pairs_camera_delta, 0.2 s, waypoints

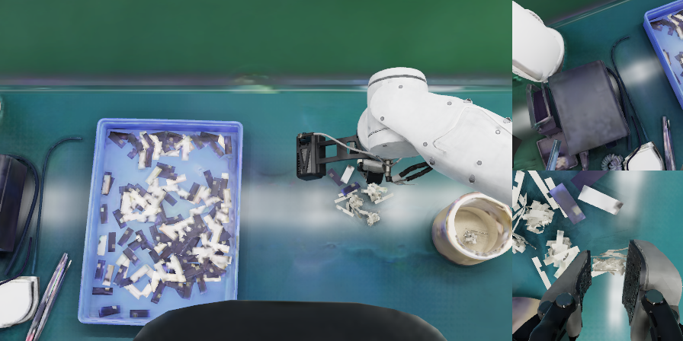R 183 -12 971, 0 25 97, 0 -97 25, 23. L -448 8 713, 32 -58 75, 93 36 -11, 120. Camera 984, 0 -26 -97

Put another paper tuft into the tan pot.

R: position x=+9 y=+5 z=-12 rotation rx=-0.1 ry=-0.1 rz=-0.5 grip=-23
